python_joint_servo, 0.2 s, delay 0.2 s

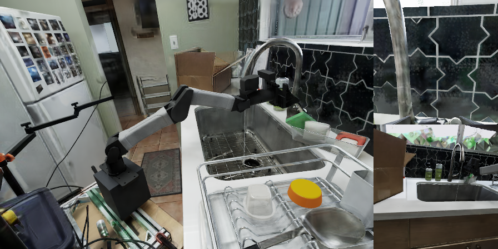R joints -31 161 140 26 9 -1, 644 -413 387, 77 -63 8, -63 -77 -1, 74. Camera -195 -624 687, 62 65 -43, 67 -73 -13
arm.servo_j([-0.536, 2.807, 2.442, 0.446, 0.151, -0.009])
arm.gripper.move(0.074)

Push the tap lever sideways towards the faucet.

arm.servo_j([-0.529, 2.808, 2.438, 0.437, 0.132, -0.014])
